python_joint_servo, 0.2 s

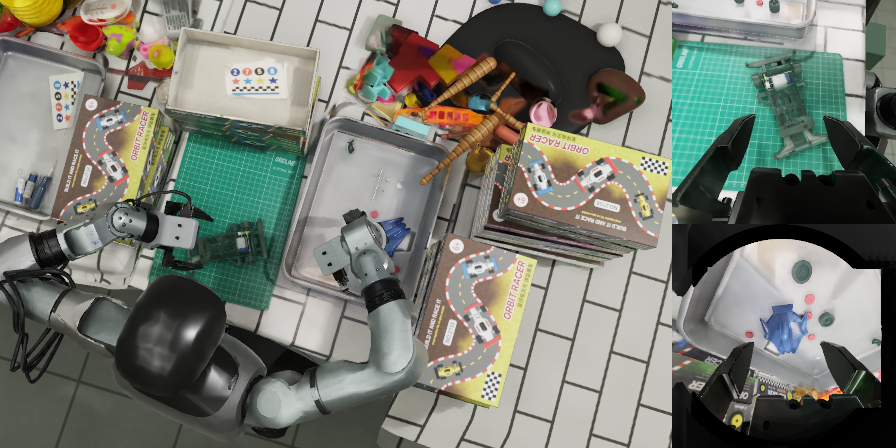R joints -119 -70 111 -9 7 -2 65, 295 -165 62, 13 -9 -99, 67 74 2, 77. L joints 4 87 11 -47 -53 37 -40, 171 105 43, 15 -67 -72, -97 -23 2, 78. Camera 143 -160 1256, 13 5 -99, 41 -91 0
right.servo_j([-2.079, -1.220, 1.935, -0.153, 0.125, -0.039, 1.135])
right.gripper.move(0.077)
left.servo_j([0.077, 1.512, 0.184, -0.823, -0.927, 0.645, -0.700])
left.gripper.move(0.078)

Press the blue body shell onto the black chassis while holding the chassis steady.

right.servo_j([-2.080, -1.218, 1.943, -0.166, 0.076, -0.049, 1.117])
left.servo_j([0.074, 1.513, 0.193, -0.822, -0.935, 0.646, -0.697])
left.gripper.move(0.076)
